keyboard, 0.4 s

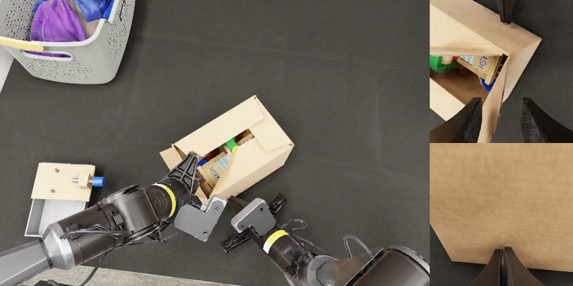R 42 812 178, -54 50 67, 78 0 63, 0. L -51 686 173, 25 89 37, -47 45 -76, 31. Camera 854, 0 93 36, 100 0 0

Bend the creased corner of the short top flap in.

L> d2 r2 k4 q11 l4
